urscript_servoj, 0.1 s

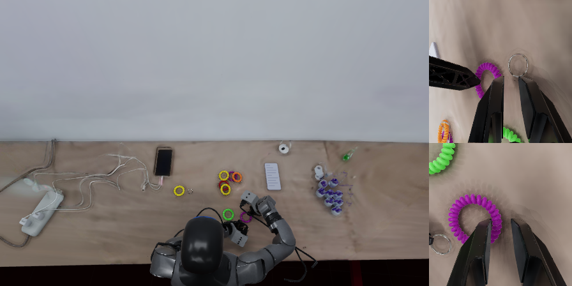R joints -48 -53 43 10 22 52 53, 274 -180 15, 4 32 -95, 82 -55 -15, 18. L joints -36 8 -68 -3 49 33 -39, 203 -145 20, 32 -66 -68, -66 36 -66, 14. Camera -92 -14 1211, 52 2 -85, 6 -100 2
servoj([-0.8443, -0.9198, 0.7513, 0.1804, 0.3889, 0.9061, 0.9253]) # right
rq_move(197) # right
servoj([-0.6253, 0.1316, -1.1828, -0.0582, 0.8574, 0.5718, -0.6746]) # left
rq_move(212) # left

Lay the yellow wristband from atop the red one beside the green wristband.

servoj([-0.8574, -0.9562, 0.7376, 0.1403, 0.4012, 0.9308, 0.9570]) # right
rq_move(195) # right
servoj([-0.6067, 0.1855, -1.1632, -0.1925, 0.8667, 0.6206, -0.7422]) # left
rq_move(210) # left
